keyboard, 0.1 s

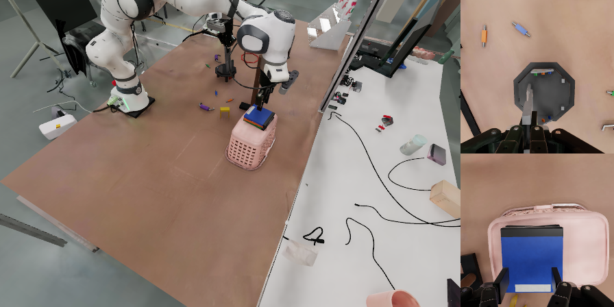R 176 613 703, 0 100 0, -53 0 -85, 56. L 19 662 1228, 7 100 -5, -73 9 67, 6. Camera 871, 5 81 58, 100 -6 0

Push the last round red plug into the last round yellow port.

R> x1 L> f1 x6
